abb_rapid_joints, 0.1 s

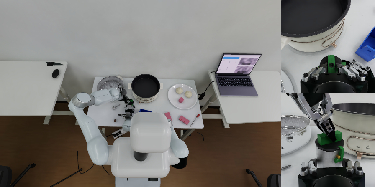R joints -18 90 -72 64 73 20 71, 568 99 37, 91 -3 -42, -3 -100 0, 64. L joints -36 -59 107 -80 -84 15 18, 571 98 107, 21 -43 -88, -90 -43 -1, 18. Camera -128 10 1465, 50 -1 -86, 0 -100 1
T_ROB_R: MoveAbsJ [-17.6,89.8,-71.7,64.1,73.0,20.1,70.6], vmax, fine, tool0;
T_ROB_R: g_MoveTo 64.1;
T_ROB_L: MoveAbsJ [-35.6,-58.8,107.4,-79.7,-83.7,15.4,18.3], vmax, fine, tool0;
T_ROB_L: g_MoveTo 18.1;

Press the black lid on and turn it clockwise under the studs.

T_ROB_R: g_MoveTo 23.4;
T_ROB_L: MoveAbsJ [-35.2,-59.1,107.6,-78.3,-82.4,14.6,20.7], vmax, fine, tool0;
T_ROB_L: g_MoveTo 0.0;
